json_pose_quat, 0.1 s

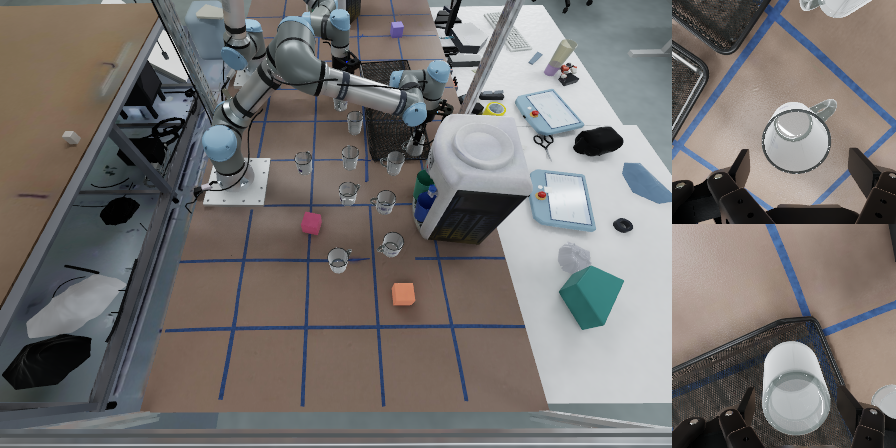R 767 -205 83, -1 0 -100, -37 -93 1, 75. L 438 93 108, 0 0 -100, -76 -65 0, 87. Camera 432 -1123 1004, -2 48 -88, 100 0 -2
{"right": {"position": [0.767, -0.205, 0.083], "rotation": [0.003, 0.982, -0.189, -0.003], "gripper": 0.075}, "left": {"position": [0.438, 0.093, 0.108], "rotation": [0.001, 0.908, -0.419, 0.001], "gripper": 0.087}}

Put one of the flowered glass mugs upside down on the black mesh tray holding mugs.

{"right": {"position": [0.767, -0.205, 0.111], "rotation": [0.002, 0.982, -0.189, -0.001], "gripper": 0.076}, "left": {"position": [0.438, 0.094, 0.100], "rotation": [0.001, 0.908, -0.419, -0.001], "gripper": 0.088}}
